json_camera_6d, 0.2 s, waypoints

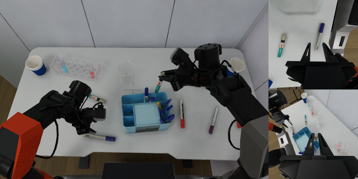R 103 -48 692, -76 -10 65, 51 -72 48, 13. L -166 149 784, 40 45 80, 5 86 -51, 38. Camera 853, -1 -45 -89
{"right": {"position": [0.103, -0.048, 0.692], "rotation": [-0.417, -0.686, -0.596, 0.505, -0.720, 0.476], "gripper": 0.013}, "left": {"position": [-0.166, 0.149, 0.784], "rotation": [0.914, -0.243, -0.324, 0.048, 0.859, -0.510], "gripper": 0.038}}

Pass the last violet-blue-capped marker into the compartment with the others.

{"right": {"position": [0.106, -0.048, 0.700], "rotation": [-0.408, -0.723, -0.557, 0.528, -0.685, 0.502], "gripper": 0.000}, "left": {"position": [-0.170, 0.159, 0.787], "rotation": [0.932, -0.168, -0.321, -0.009, 0.875, -0.484], "gripper": 0.038}}
